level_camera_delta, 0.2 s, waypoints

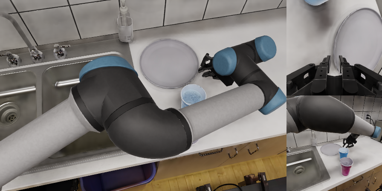R 249 823 543, -42 87 27, -72 -50 48, 19. Camera 890, 0 88 47, 100 0 0

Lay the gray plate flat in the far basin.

R489527505500500500501
